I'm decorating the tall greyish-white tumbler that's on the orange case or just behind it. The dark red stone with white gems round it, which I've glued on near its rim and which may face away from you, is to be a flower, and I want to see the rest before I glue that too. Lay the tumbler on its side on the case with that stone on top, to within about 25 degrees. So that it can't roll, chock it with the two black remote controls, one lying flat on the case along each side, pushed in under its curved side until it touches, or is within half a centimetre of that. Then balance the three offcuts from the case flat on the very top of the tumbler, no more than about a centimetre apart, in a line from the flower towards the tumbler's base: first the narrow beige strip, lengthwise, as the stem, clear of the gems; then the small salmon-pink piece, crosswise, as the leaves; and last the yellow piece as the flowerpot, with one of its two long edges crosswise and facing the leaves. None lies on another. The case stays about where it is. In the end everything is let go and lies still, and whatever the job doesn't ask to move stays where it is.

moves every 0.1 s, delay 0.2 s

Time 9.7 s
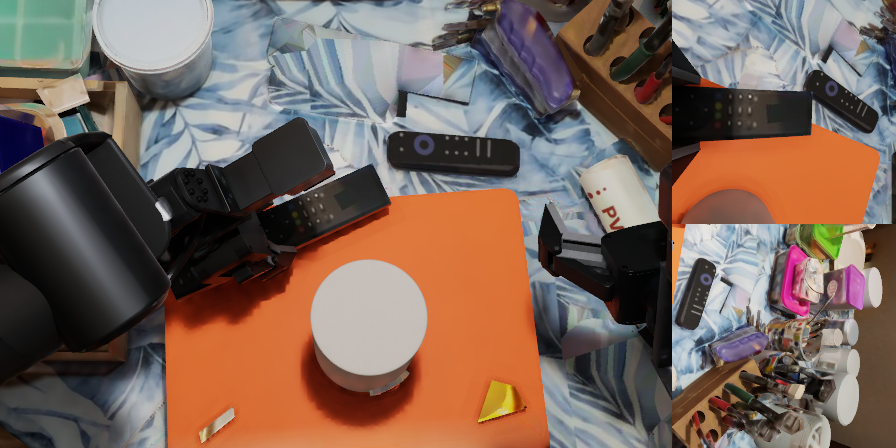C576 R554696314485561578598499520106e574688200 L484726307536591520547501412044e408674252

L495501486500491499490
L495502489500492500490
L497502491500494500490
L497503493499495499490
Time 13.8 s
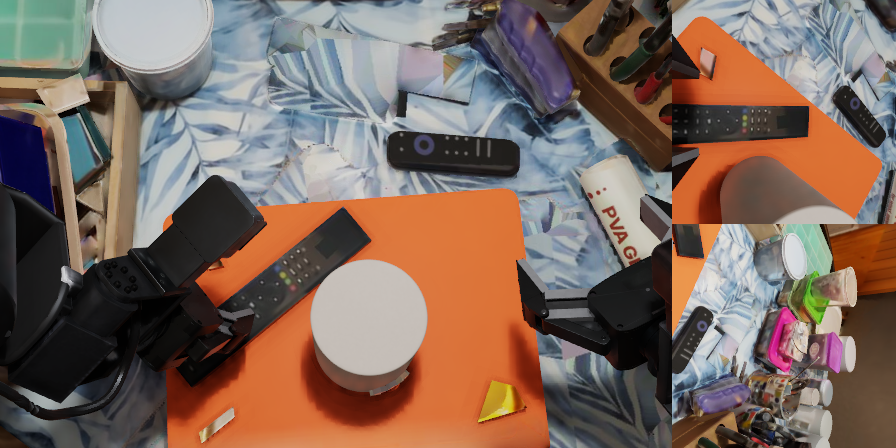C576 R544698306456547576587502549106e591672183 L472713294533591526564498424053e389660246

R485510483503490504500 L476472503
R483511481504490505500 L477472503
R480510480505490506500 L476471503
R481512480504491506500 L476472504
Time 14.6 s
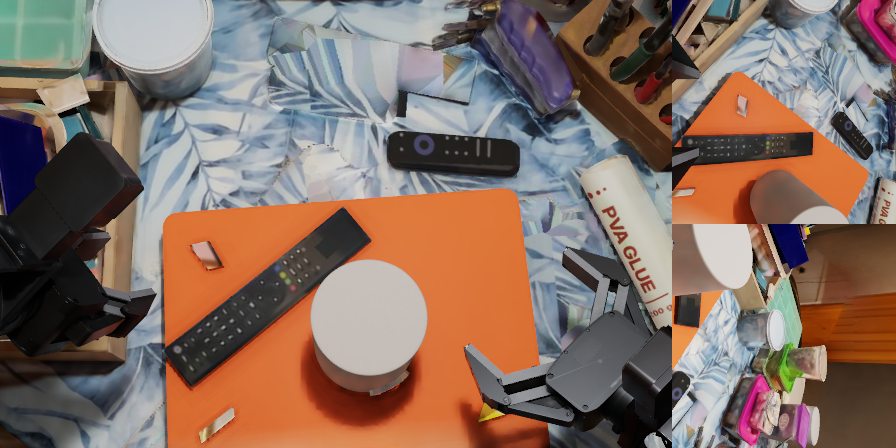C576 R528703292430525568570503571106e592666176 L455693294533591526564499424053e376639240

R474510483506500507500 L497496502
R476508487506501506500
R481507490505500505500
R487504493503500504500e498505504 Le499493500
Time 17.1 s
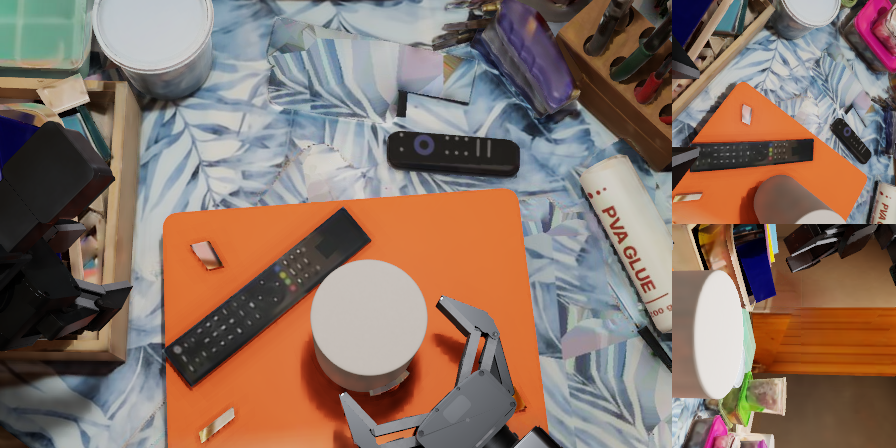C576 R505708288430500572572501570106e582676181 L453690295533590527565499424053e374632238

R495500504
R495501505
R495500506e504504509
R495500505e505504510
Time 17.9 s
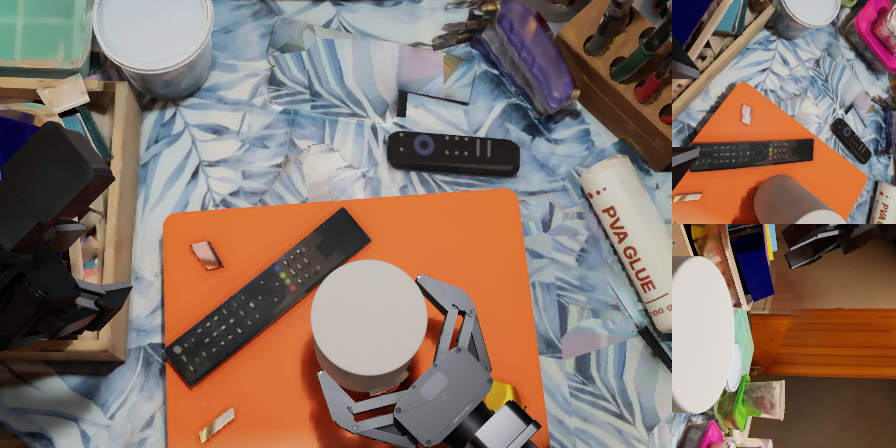C576 R501708292430500571571500570106e583679186 L453690295533590527565499424053e374632238

R499500500500500500474
R499500500500500500484
R500500500500500500484
R500500500500500500483
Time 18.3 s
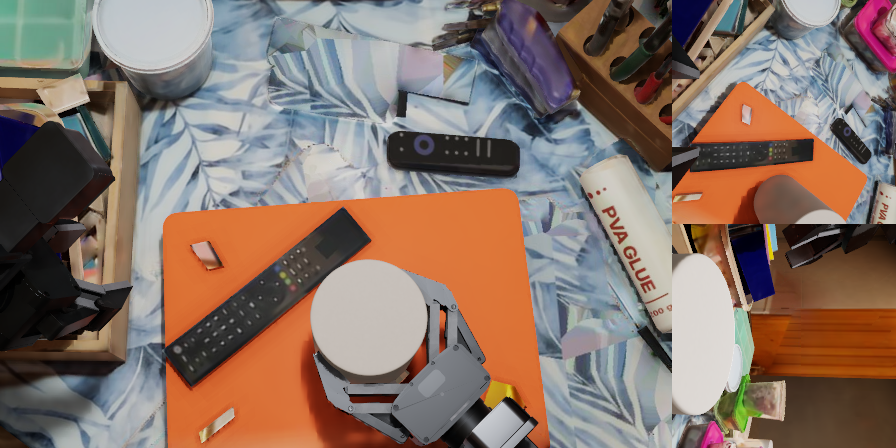C576 R501708292430500571571501570090e584678186 L453690295533590527565499424053e374632238

R499500500
R499500500
R500500500
hold
R499487500
R499474500499499500490
R500472500493496500490
R501479501487492500490
R501481500485492499490
R501480501485493498490
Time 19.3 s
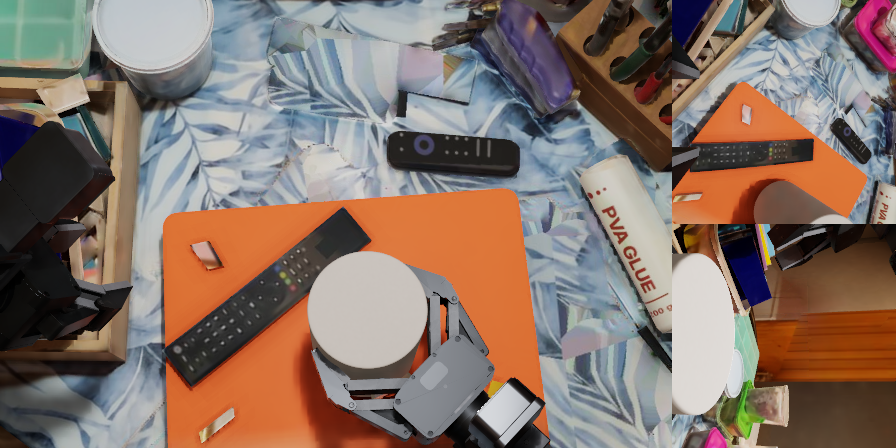C576 R501702292426510566567509574090e587676186 L453690295533590527565499424053e374632238

R500484502485495496490
R501487506486497495490
R501494507486499494490
R501500508486501493490
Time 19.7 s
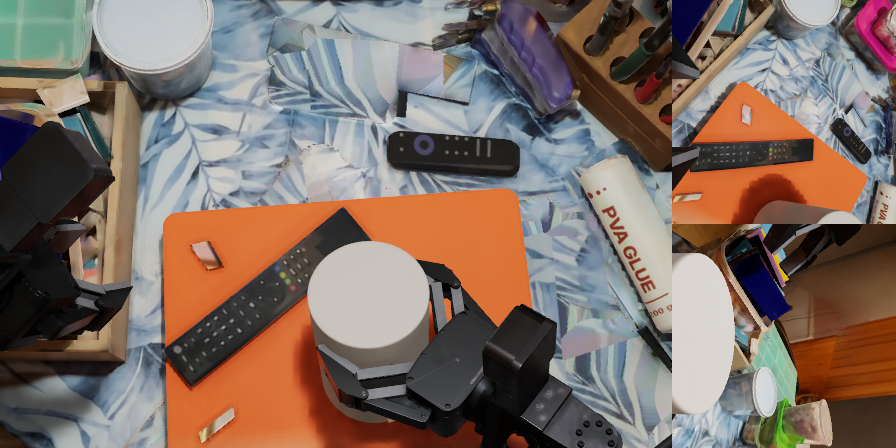C576 R501700291422531555562525574090e591677190 L453690295533590527565499424053e374632238

R500503508487504493490
R500502508487505493490
R499503507487507493490
R499502508489509493490
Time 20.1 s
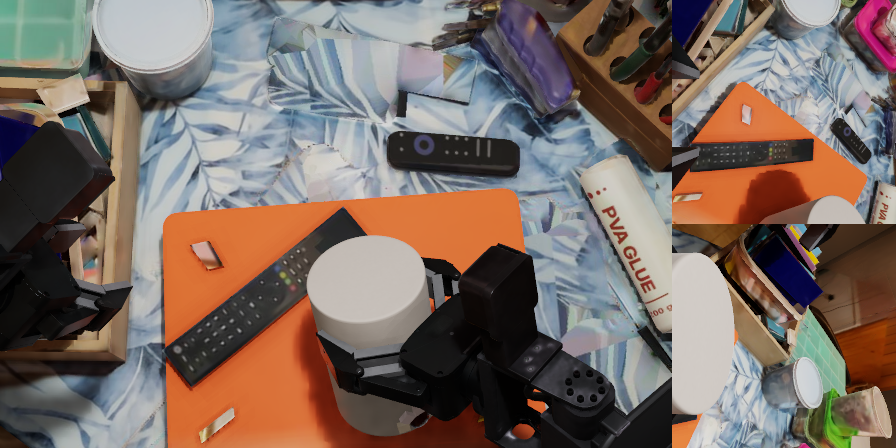C576 R502705292429552548569534564090e583683198 L453690295533590527565499424053e374632238

R498502507489510493490e450517520
R498502506489510494490e454513523
R499505508491515496490
R499503506496511499490
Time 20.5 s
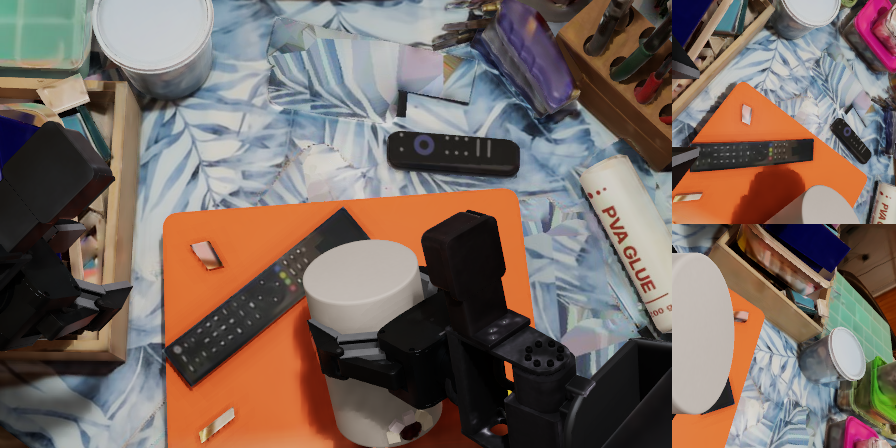C576 R502709293443569545580535548090e567690204 L453690295533590527565499424053e374632238

R496500499498503501490
R498498499
R498498500
R499498501
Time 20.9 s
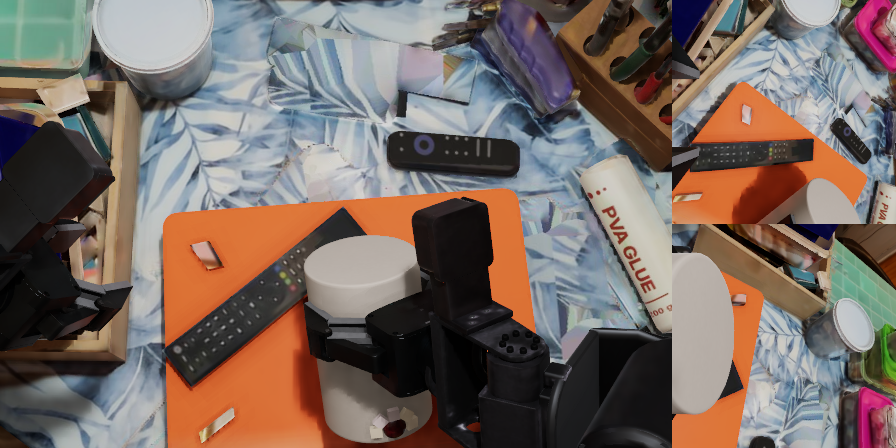C576 R502710294449572548585535539090e558691205 L453690295533590527565499424053e374632238

R499498501
R499497501
R499497501
R499497501
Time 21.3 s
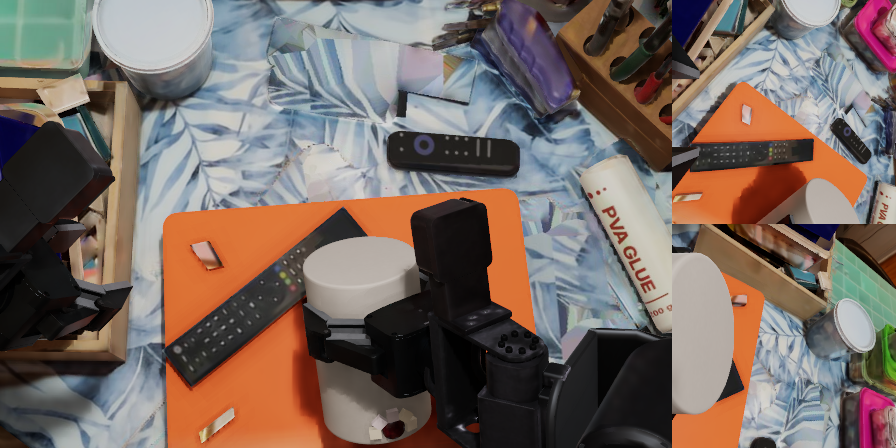C576 R502710294449572548585535539090e558691205 L453690295533590527565499424053e374632238

R499497501
R499497501
hold
hold
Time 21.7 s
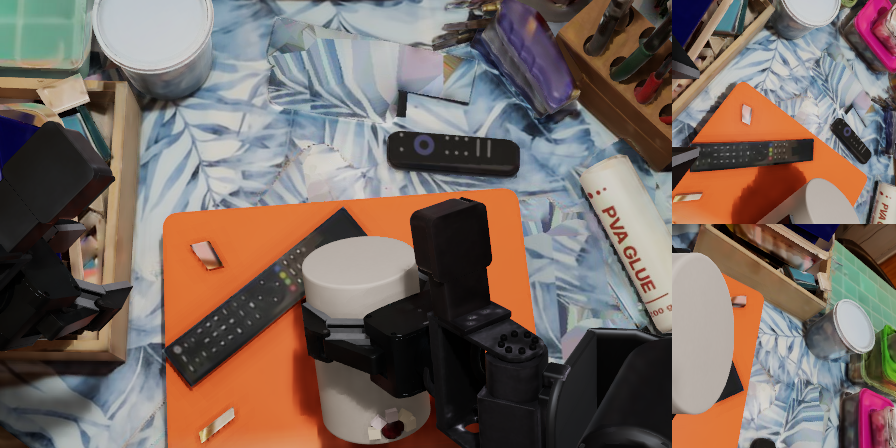C576 R502710295449572548585535539090e558691205 L453690295533590527565499424053e374632238

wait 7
R500501500498500500490
R501503500495501500490
R502505501494502499490
R503505502494501498490e509503519
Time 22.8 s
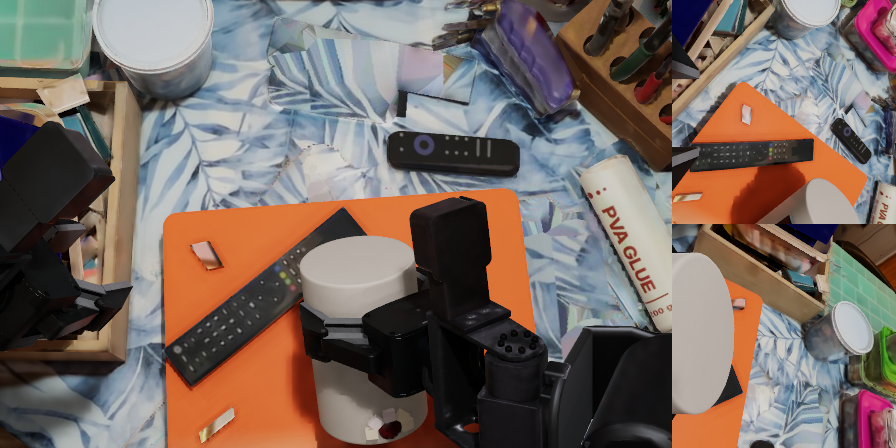C576 R501709294449572546585537537090e558692207 L453690295533590527565499424053e374632238

R501505501492501498490e507503521
R503508503491502498490
R500507502490502499490
R500506501490502499490
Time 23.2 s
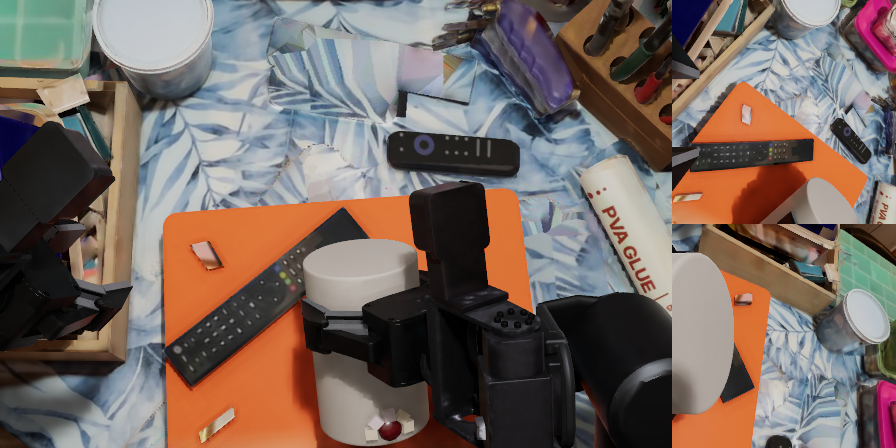C576 R502711294451578540587539531090e561693214 L453690295533590527565499424053e374632238

R499508500487503499490e529499524
R501511499483504497490e538497529
R503513499482504495490
R500511500482504496490
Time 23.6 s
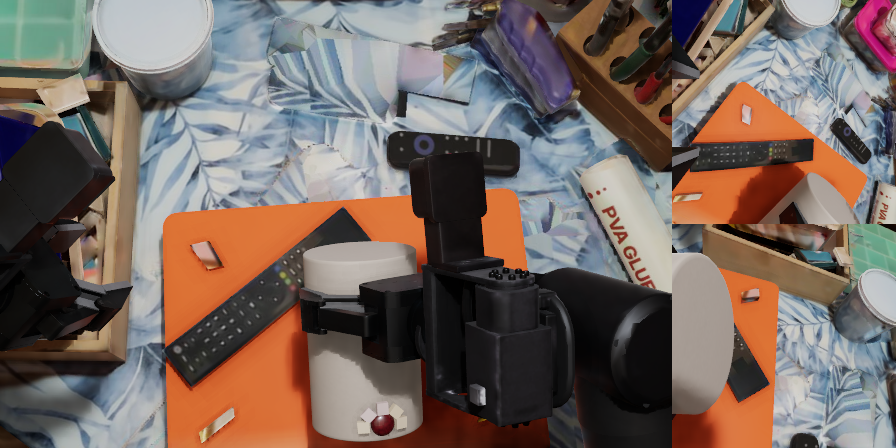C576 R502713295454585526589543518090e567692223 L453690295533590527565499424053e374632238

R502512500484506495490
R503512501485508494490
R502510499487510494490e528483529
R504509501490512493490
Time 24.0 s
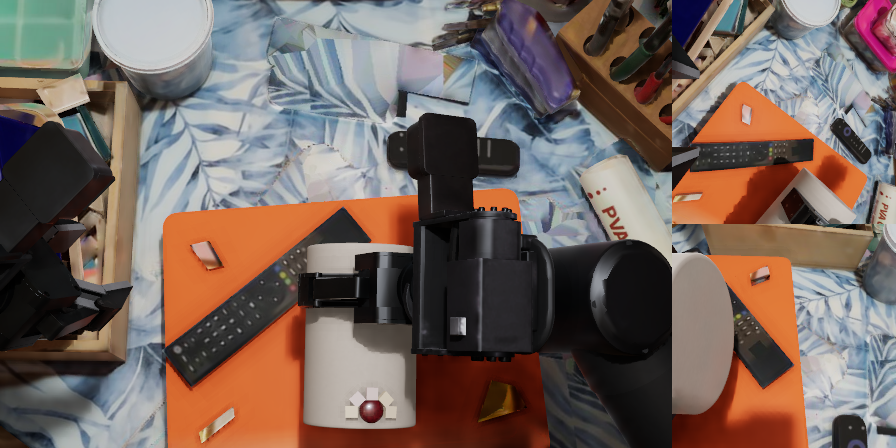C576 R502717294459591508591541498090e581688236 L453690295533590527565499424053e374632238

R502508499492514493490
R501507499494515492490e516484524
R502506500496515491490e515481530
R503506501497515491490
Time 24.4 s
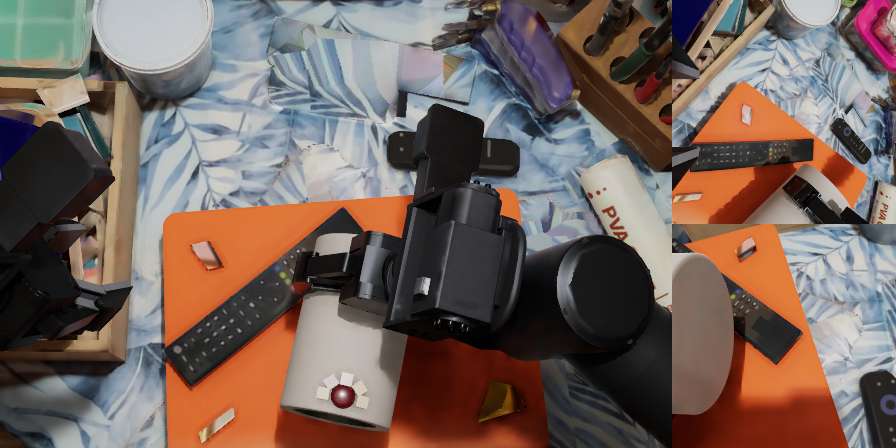C576 R502720295469595504591531473090e588682246 L453690295533590527565499424053e374632238

R502506500498516491490
R502505500497516491490e501475541
R502504501497515491490e496471546
R503504504498515490490
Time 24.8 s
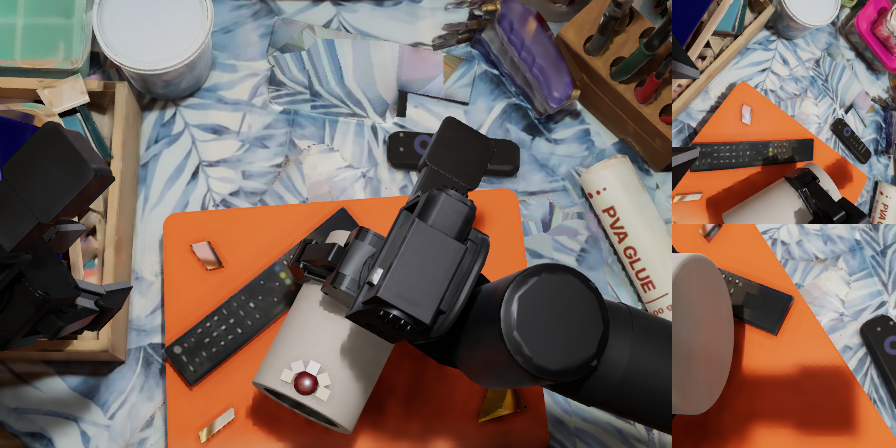C576 R503723294481598503584518449090e590675259 L453690295533590527565499424053e374632238

R502504503498515491490
R501504502498515491490
R502504503499513492490e479479530
R501502504499510494490
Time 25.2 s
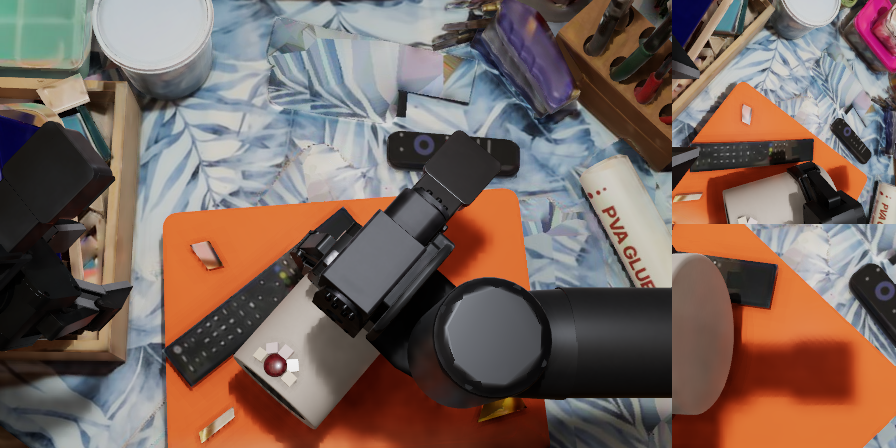C576 R504725294494600501571505430090e585666273 L453690295533590527565499424053e374632238

R501501504500506496490
R501501503e496496505
R501501502
R501500502
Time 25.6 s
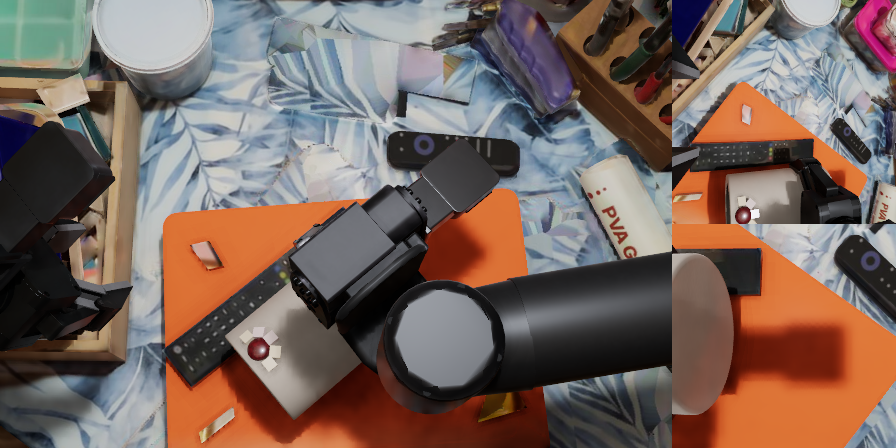C576 R504725294500600500565500424090e580662280 L453690295533590527565499424053e374632238

R501500502
R501500502
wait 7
R500506501
R499510502
R499510500
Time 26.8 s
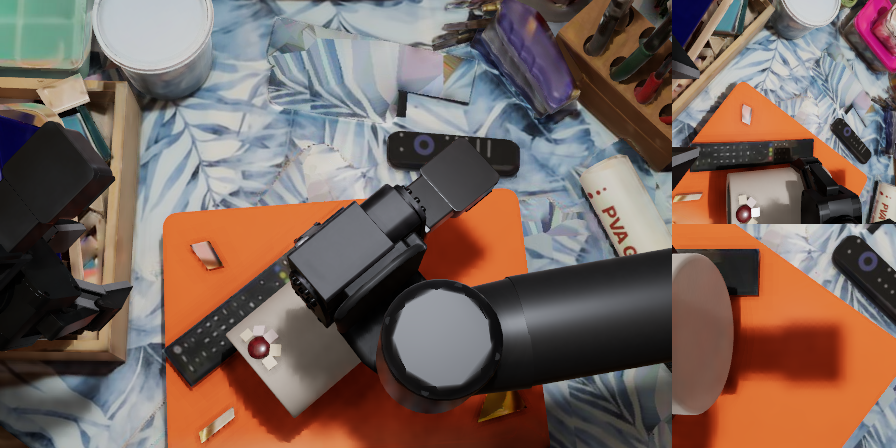C576 R504726296500600501564501423090e580661280 L453690295533590527565499424053e374632238

R498508499e497491508
R498507499e496488510
R499504503
R498504501
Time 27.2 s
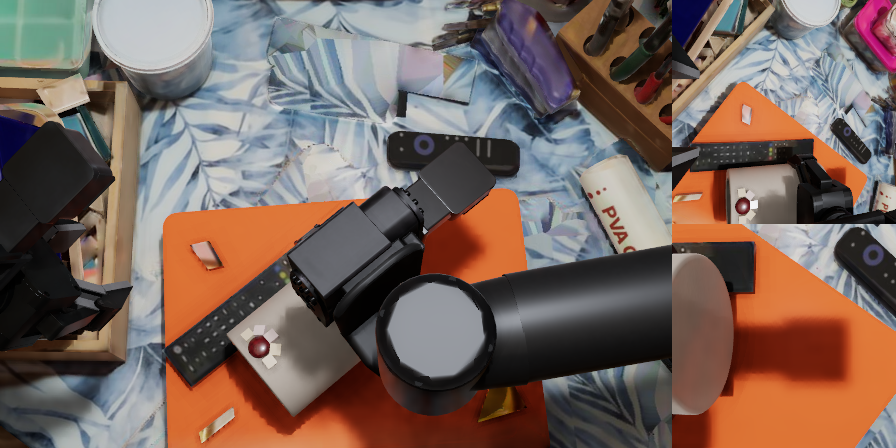C576 R504729296500600500564500423090e579661281 L453690295533590527565499424053e374632238

R499506499
R498507498e496490508
R499506497e496487510
R500502500500499500517
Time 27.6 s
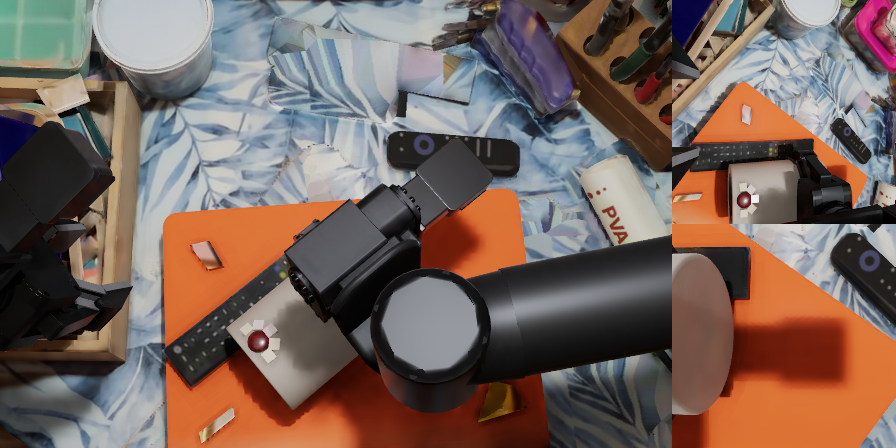C576 R503731296499600500564500423090e578659283 L453690295533590527565499424053e374632238

R501502499500499500517
R501502499500500500514
R501502499500500499505
R502502498
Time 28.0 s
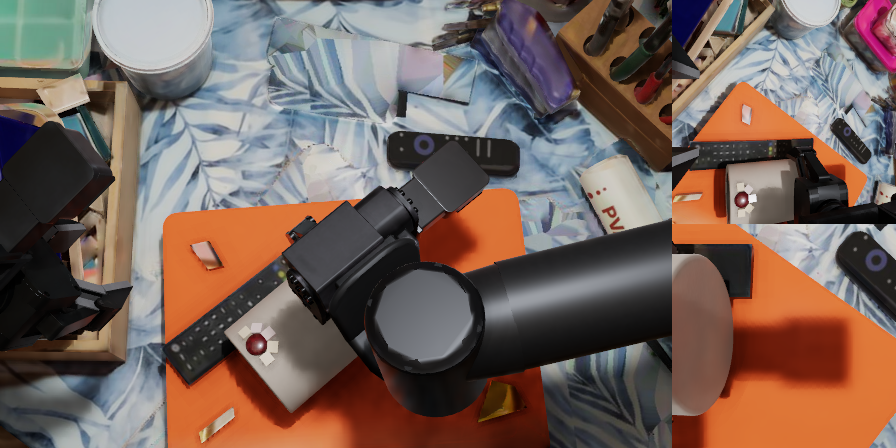C576 R503731296499600501565501424106e577656285 L453690295533590527565499424053e374632238

R501502498
R501502498
R501501498
R501501498
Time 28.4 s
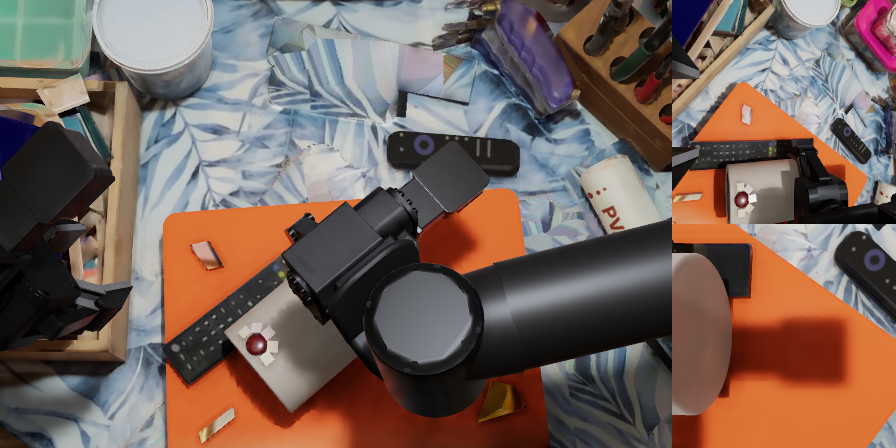C576 R503731296500600501565501424106e577655285 L453690295533590527565499424053e374633239

R501501499
R501502499
R501502498
R501502498
R500502498
R501502498
R501502498
R501502498
R501502498
R501502498
R500501498
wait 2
R500488499
R500474499
R500462502500499501500 L507491505500503500500
R501458503501498501500 L514483511500506500500
R509466501501493501500e514467511 L522487521501508499500
R517476499501488501500e523467506 L527497525502508499500e517506535
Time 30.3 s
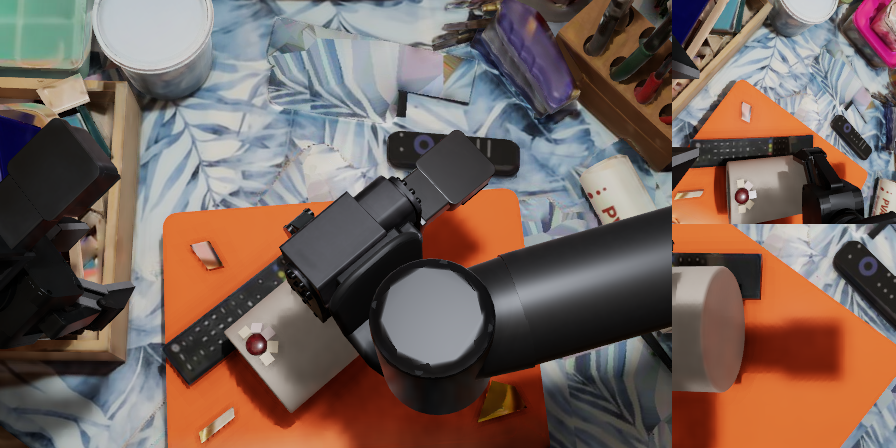C576 R503719295500600500566499425106e580650287 L456687296534591525561499421053e376634243

R522481500501488500500 L528502522501508499500e517503532
R523485498501488500500 L527506521500508499500
R525487496501488500500 L526509522500508499500
R526488496500488499500 L526511519500507499500
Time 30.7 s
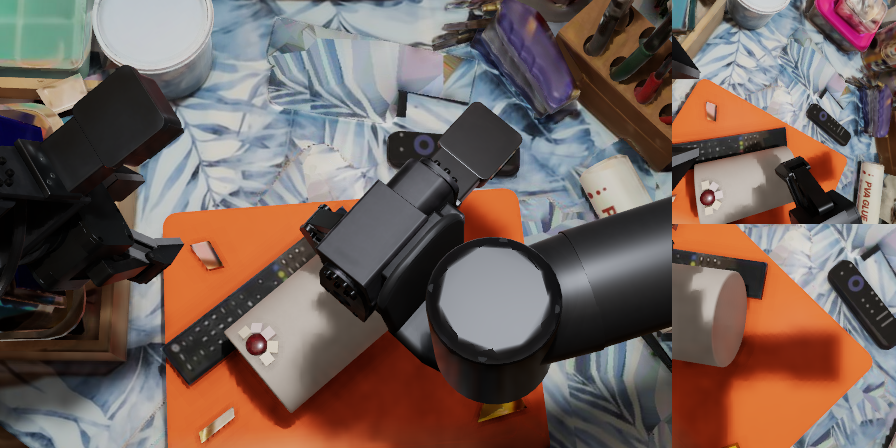C576 R510711294499600500578501437106e589640288 L466687306538590523552500414053e383636256

R525488496500488500492 L526513519500507499505e517499523
R526489496501488500492 L527516519499508499505e517495522
R526490496501488500494 L524516519500508500500
R526491496500488500491 L524517518500508500500
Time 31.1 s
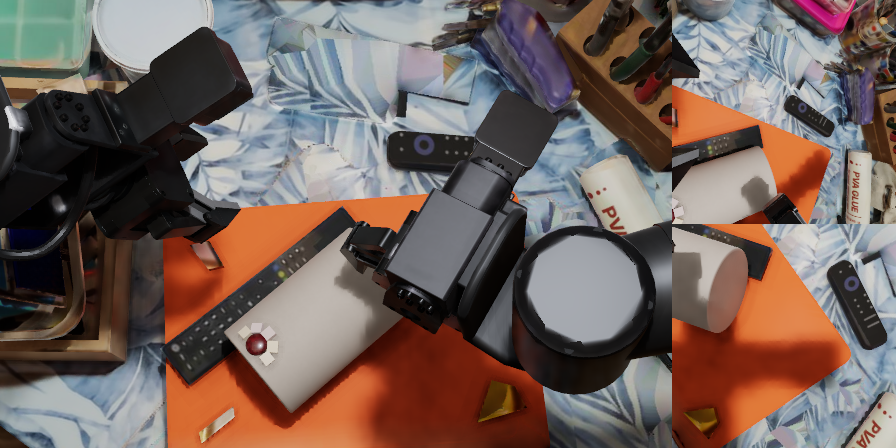C576 R521707292500600500588500452100e601633282 L477692314542589518542499409056e391639265

R527491497500488500493e527480480 L525519518500508500500
R527491496500489500494e525480479 L524519517500508500500
R527491497501489500491 L523521516499508499500
R527492496501488500492 L522523517500508499500
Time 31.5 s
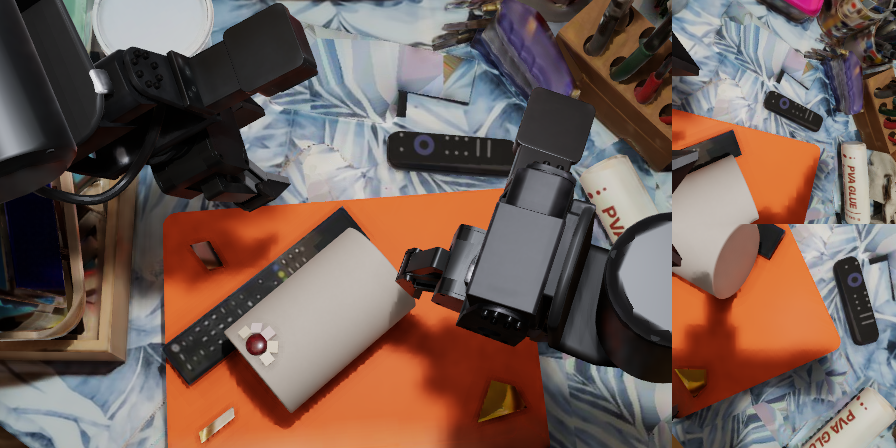C576 R531704290499600500595500469091e612627274 L487699322544589514531499405057e399639273

R526492496500488500494 L521523516500507500500
R526492496500488500491 L521524514500507500505
R527492497501488500492 L521526515500508500505
R527493497501489500494 L519527514499507500500
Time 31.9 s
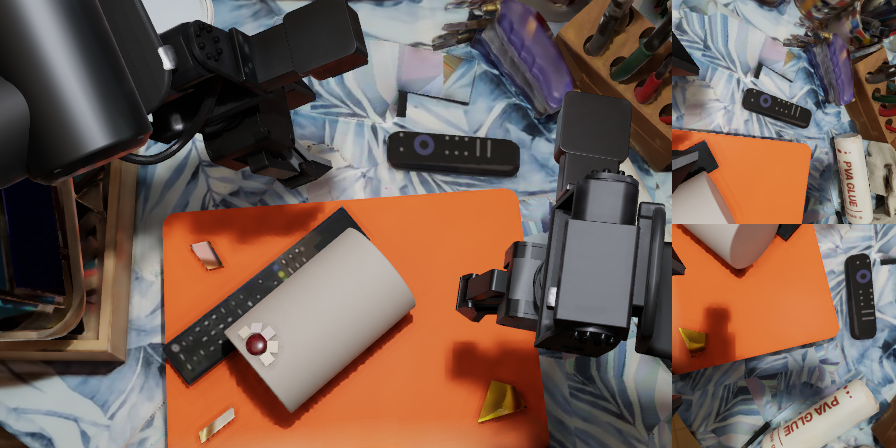C576 R541701287499600499599501487082e620622264 L496707329547588509520500402058e407641278

R527493497501489500491 L518528514500507500500
R527493497500489500492 L518530513500508500500
R526493498500489500495 L517531510499507500500
R522494499501491500491 L514532508500507500500
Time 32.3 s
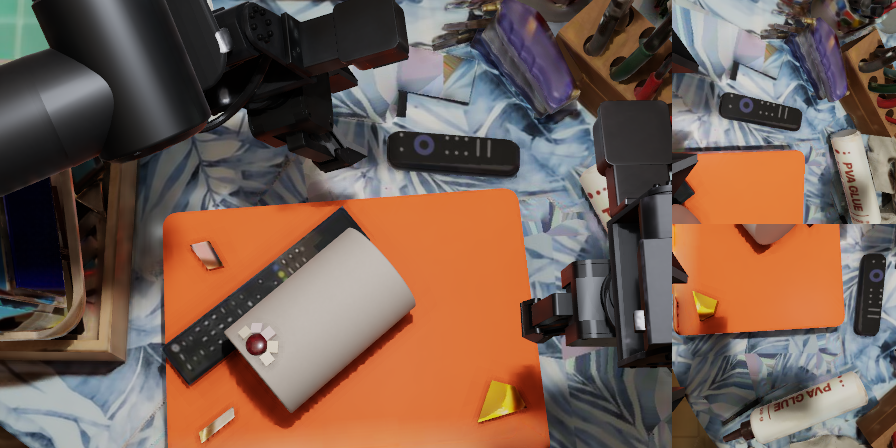C576 R552698285500600499600501505070e626620254 L504718334549587504508500400061e417644282

R517496500501494500492 L511530506500506500500
R513496500501495500494 L508528504499505500500
R510497500501496500500 L507522504499504500500
R506497501 L504514502500503500500
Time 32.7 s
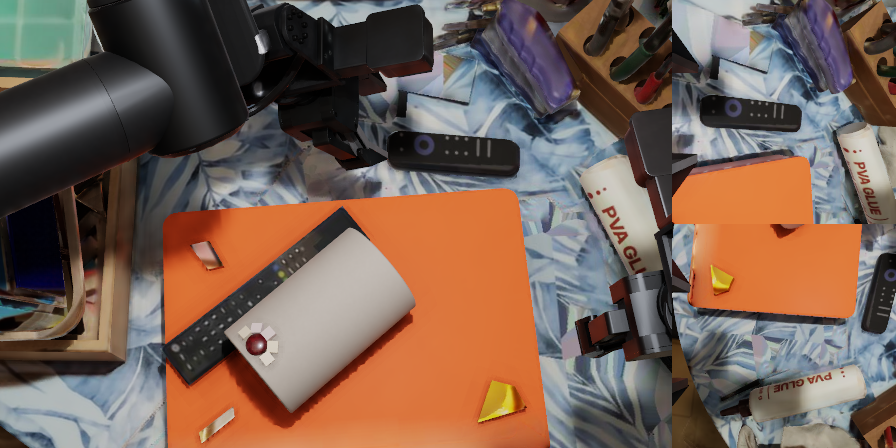C576 R559697283500600499599500517062e629620247 L510729337550587499499500400061e425648284

R503498501 L503512500
R501499502 L502512500500502500500
L502512499499503500500
L502510500
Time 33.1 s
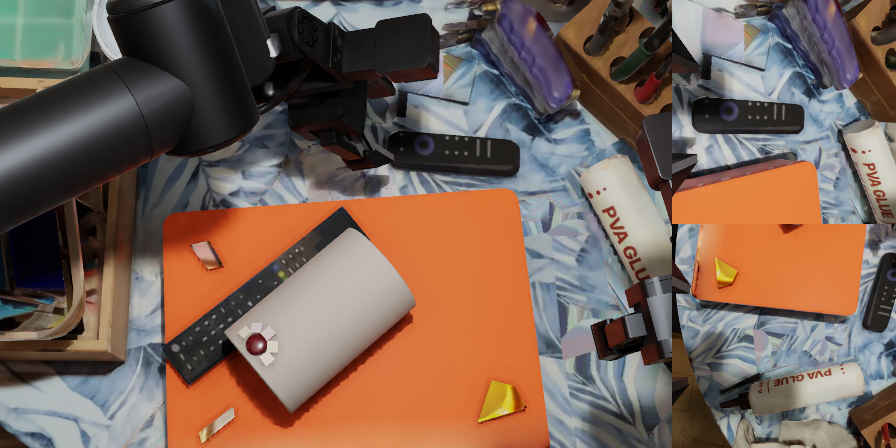C576 R560696283500600500598500518062e629619245 L511734338550587498496500400061e430650284

L502508500500501500500e506508497
L502508499
L503507500500501499500
L503506500
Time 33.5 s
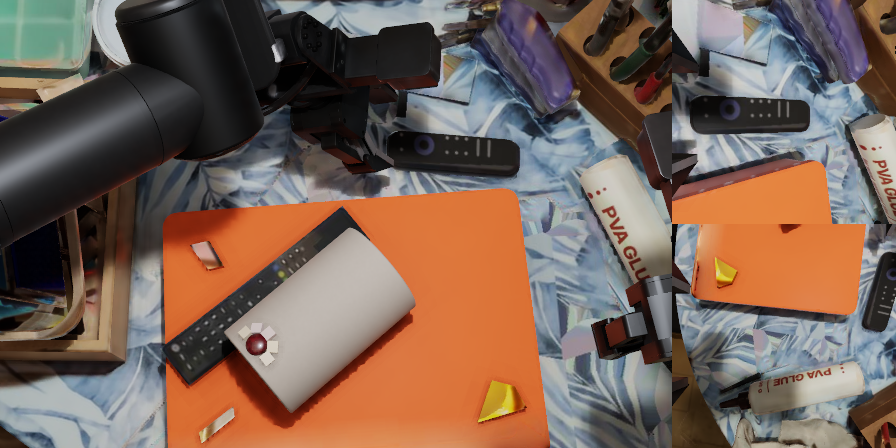C576 R560696283500600500598500518062e629619245 L511737338550587497493500400061e432652283

L501505500500501500500
L501503499
hold
hold
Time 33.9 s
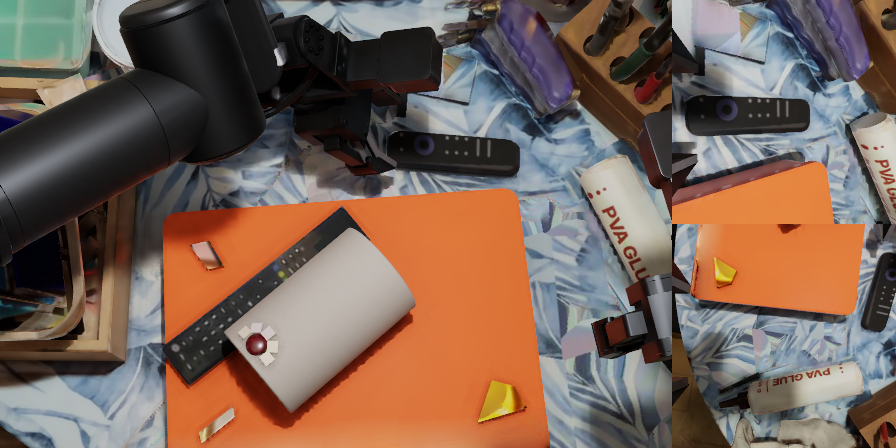C576 R560696283500600500598500518062e629619245 L512738339550586496492500400061e434654283

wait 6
L503507499
L506513498
L505512497
L504509499
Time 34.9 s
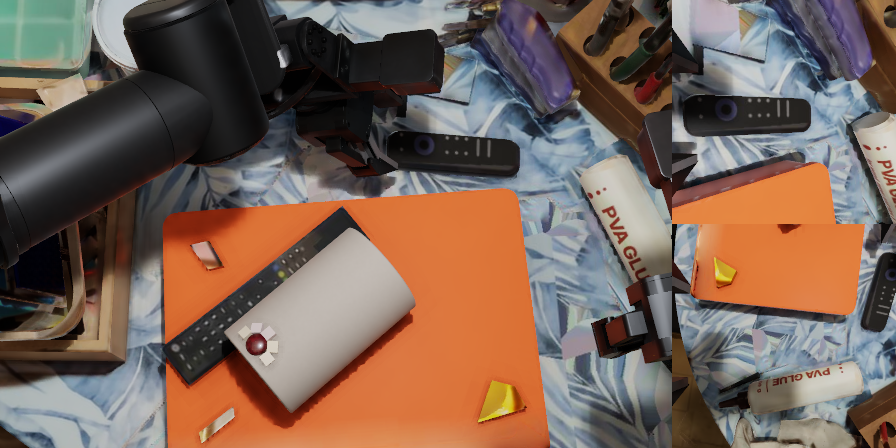C576 R560696284500600500598500518062e629619245 L513741338550586496492500400061e436655283

L504508501
L505508499
L502505499
L502504500
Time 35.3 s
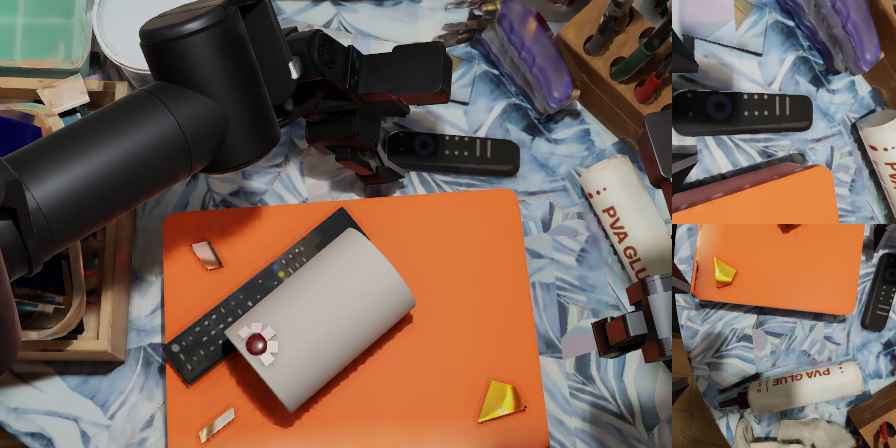C576 R560696284500600500598500518062e629619245 L515745338550586496492500400061e439657282

L503505501
L504506500
L503506500
L502503500500499500462
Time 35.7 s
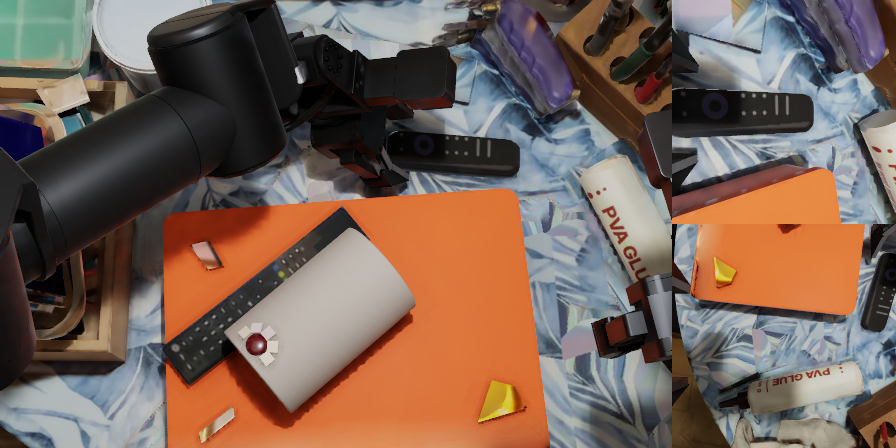C576 R560696284500600500598500518062e629619245 L516746338550586496492500400061e441658282

L501501500500499500462
L501499500500500500472
L501499500500500500485
L501499500500500500485
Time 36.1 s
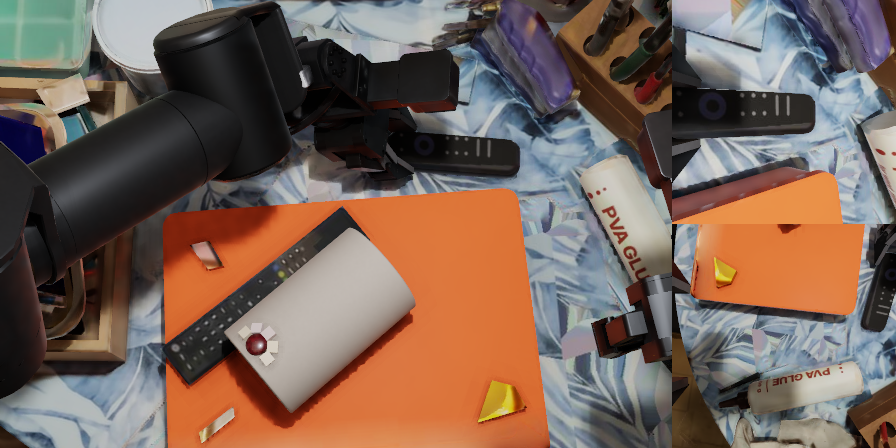C576 R560696284500600500598500518062e629619245 L516748338550587496492500400040e442658281

L501499500500500500485
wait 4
L500487500500499500490
L500474499500497500490
L499455497501494496490
L499445493501492492490
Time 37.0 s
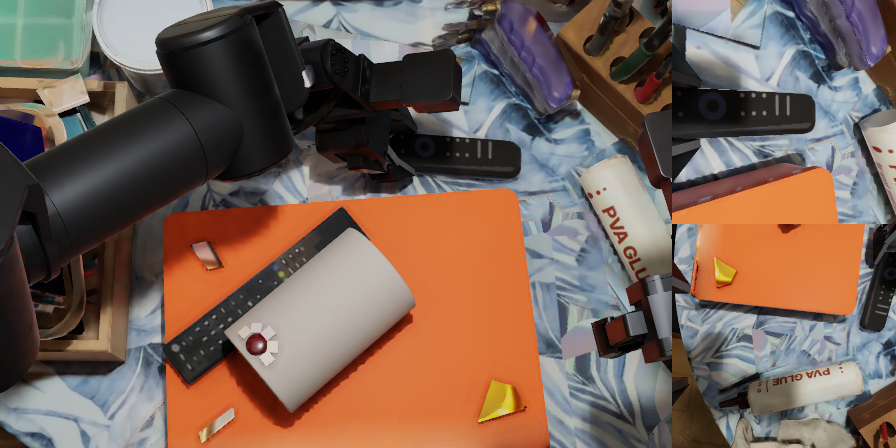C576 R560696284500600500598500518062e629619245 L516743337549587497495499400040e437656282

L497442485501491492490
L497443478501491492490
L496447469501492493490e460502482
L493452465501491494490e465508479
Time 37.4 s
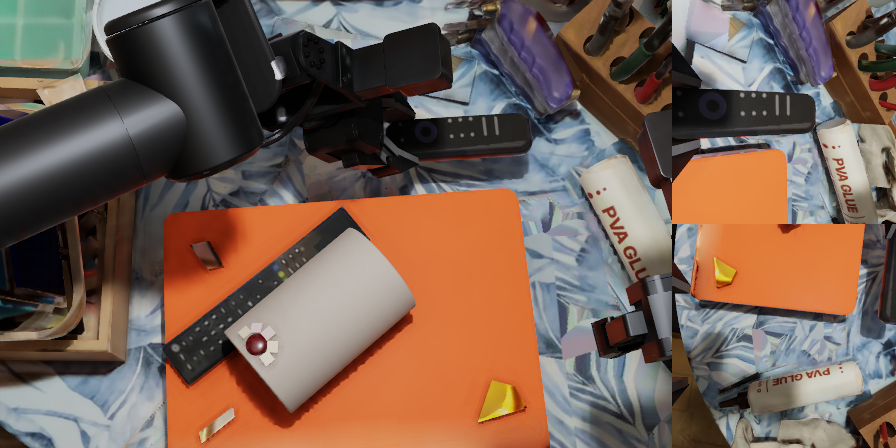C576 R560696284500600500598500518062e629619245 L515722331557582504508500400040e421652280

L493458458500491494490
L491462456501491495490
L491472460501492497490
L493480465501494498490
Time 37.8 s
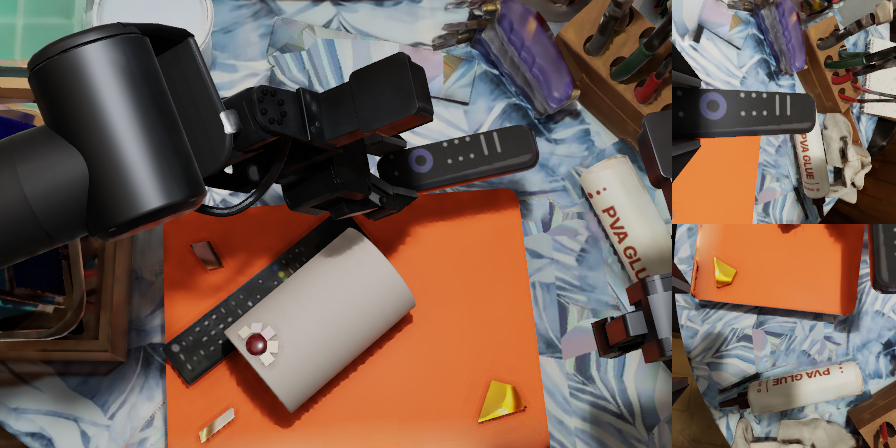C576 R560696284500600500598500518062e629619245 L512705315561578513522500402040e409655272

L493484468501494498490
L495489479500496499490
L494493478500496499490
L492493473501494499490
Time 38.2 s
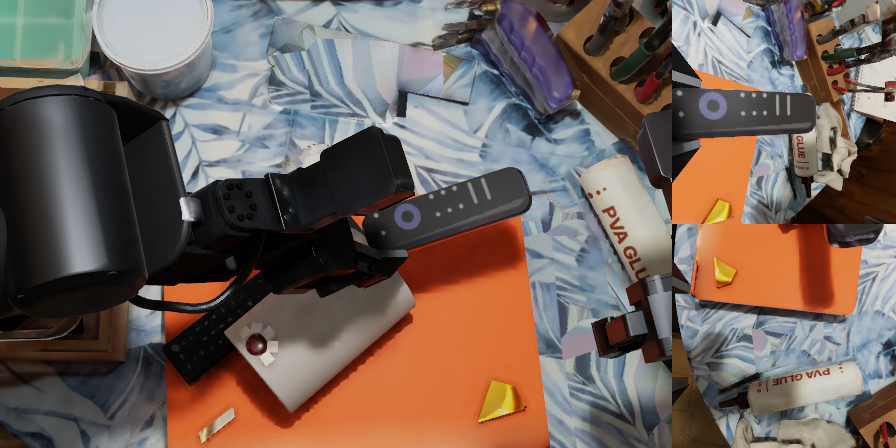C576 R560696284500600500598500518062e629619245 L509699302561577518529499404040e403659265

L491493465500494499490
L494494478499496500490
L493498478499496500490
L491500473500494500490e486499486
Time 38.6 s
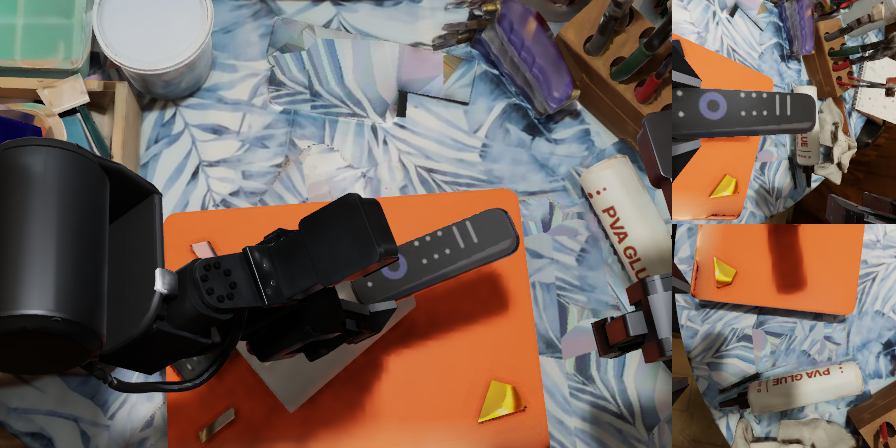C576 R560696284500600500598500518062e629619245 L506697291560577522536499407040e400663259

L489502464499494500490e483498482
L491503475499496501490
L492507475499496501490
L489511472499495501490
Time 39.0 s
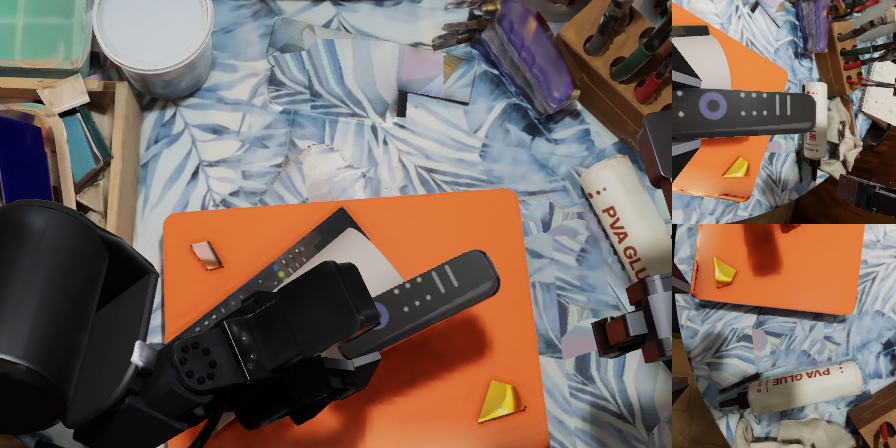C576 R560696284500600500598500518062e629619245 L502697280557577527543500410040e396663253

L488515464498495502490
L491511475499496502490
L492516477498496501490
L489523479498494502490
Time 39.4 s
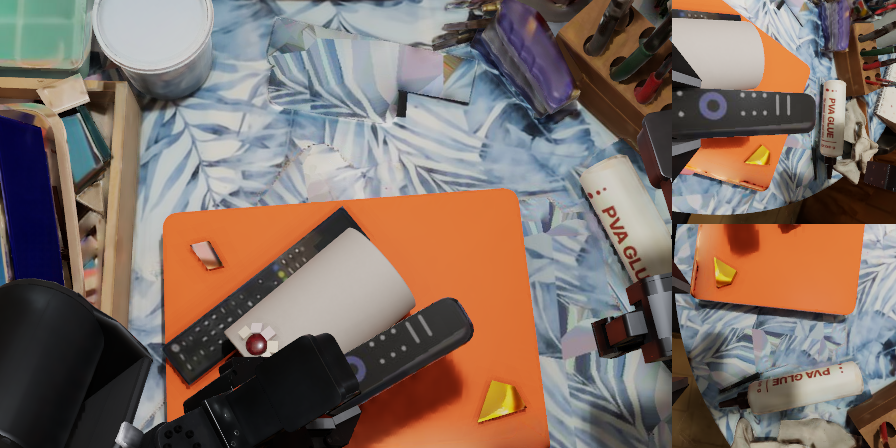C576 R560696284500600500598500518062e629619245 L498701269554579530549500413040e392665245

L487528472496494503490
L492519480497496501490
L493523487497496502490
L492528493498495503490
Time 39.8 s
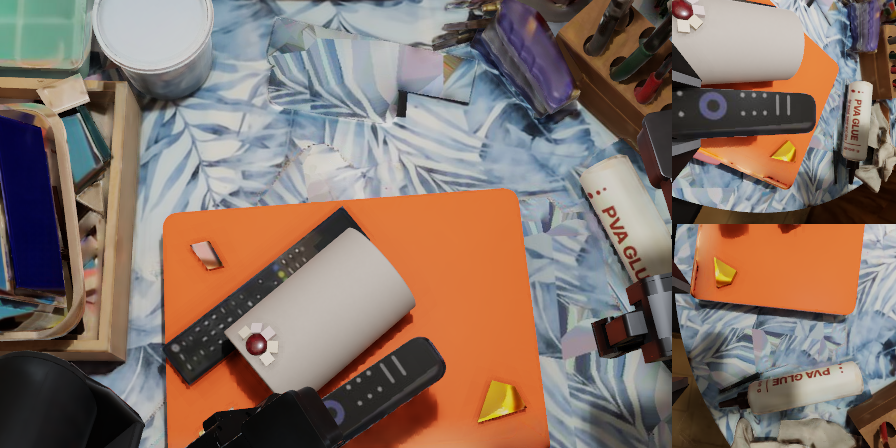C576 R560696284500600500598500518062e629619245 L494710262549581533555500417040e390666236

L491530492497495503490
L493525492497495502490
L495516495498497502490
L497514497498498502490
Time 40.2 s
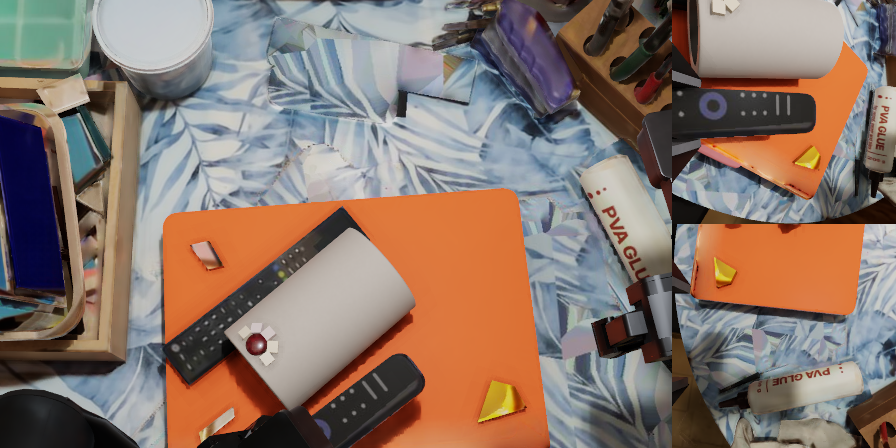C576 R560696284500600500598500518062e629619245 L492719260544583534561500421040e389667231

L497513501498498502490
L498513501498498502490
L498510501499498502490
L498509501499498501490
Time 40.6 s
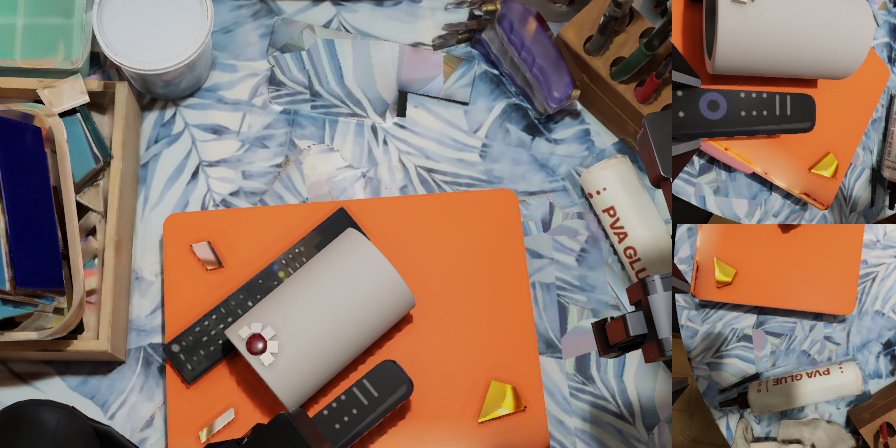C576 R560696284500600500598500518062e629619245 L490724260541585533563500422040e389668229

L498509501499498501490
L498509501499498501490
L499508500499498501490
L499506500
